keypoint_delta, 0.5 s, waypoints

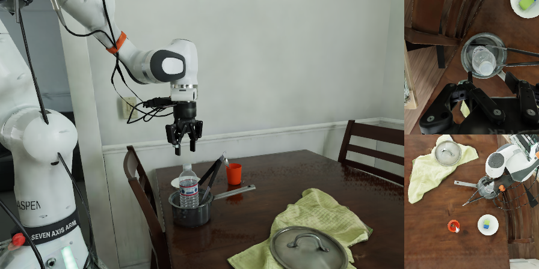R -68 226 791, -6 100 0, 70 4 71, 62. Camera 478, -1 21 98, 100 5 0

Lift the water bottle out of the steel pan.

R501508498515504503510498496
